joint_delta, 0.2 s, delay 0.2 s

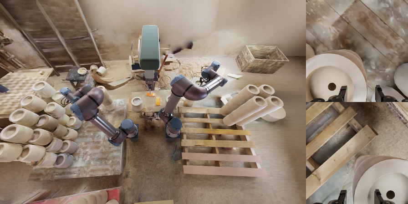R joints 39 -76 91 -104 -90 -5, 467 -595 404, -1 1 -100, 71 70 0, 45. L joints 143 -65 97 -121 -90 9, 259 800 279, 1 0 -100, -71 71 0, 46. Camera -356 -5 1403, 52 -1 -86, 0 -100 0

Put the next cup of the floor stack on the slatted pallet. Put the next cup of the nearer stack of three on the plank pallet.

R500501503496500500455 L501509509483500501459
